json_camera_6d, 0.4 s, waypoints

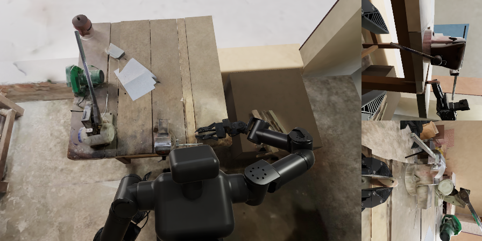R 97 81 1228, -93 18 30, -7 -94 34, 20. L -117 312 1250, 45 -82 35, 90 42 -16, 103. Camera 1260, -1 -34 -94
{"right": {"position": [0.097, 0.081, 1.228], "rotation": [-0.348, -0.295, -0.890, -0.072, -0.938, 0.339], "gripper": 0.020}, "left": {"position": [-0.117, 0.312, 1.250], "rotation": [0.013, -0.389, -0.921, 0.895, 0.415, -0.162], "gripper": 0.103}}

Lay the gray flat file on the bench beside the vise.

{"right": {"position": [0.097, 0.016, 1.085], "rotation": [-0.532, -0.223, -0.817, -0.130, -0.932, 0.339], "gripper": 0.000}, "left": {"position": [-0.117, 0.312, 1.250], "rotation": [0.015, -0.389, -0.921, 0.895, 0.415, -0.161], "gripper": 0.103}}
